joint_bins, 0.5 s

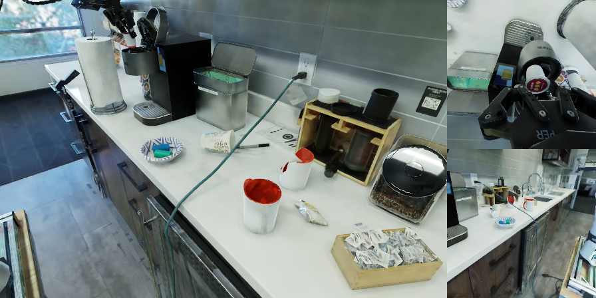R joints 22 23 24 -73 -25 116 35, 621 460 359, 40 10 -91, -24 97 0, 50. Camera 247 -599 512, 53 66 -54, 78 -62 1

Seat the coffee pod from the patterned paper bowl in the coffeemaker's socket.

137 143 127 150 122 119 130 117
